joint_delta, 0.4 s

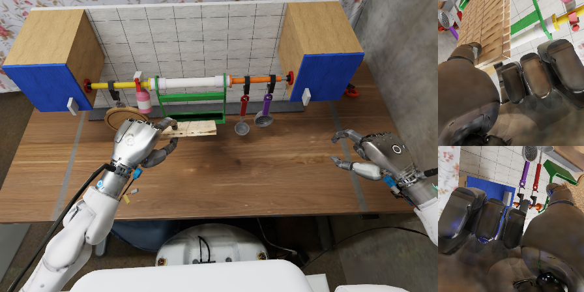R joints -100 -31 47 -112 -24 52 4, 372 -336 288, 52 55 -66, -81 6 -58, 34, tips -47 -143 241, -43 -185 240, -19 -147 138, 2 -149 134, 22 -156 126. L joints 90 41 1 -144 62 1 7, 427 76 309, 64 -41 -65, 72 3 69, 12, tips -68 157 222, -68 179 224, -35 155 128, -17 158 123, 1 165 116. Camera 19 -17 903, 52 -2 -85, -5 -100 0

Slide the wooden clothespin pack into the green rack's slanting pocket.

R500500500500500500500502t500500500i500501500r500500500 L472493533504532514494488t500500500i500500500r500500500
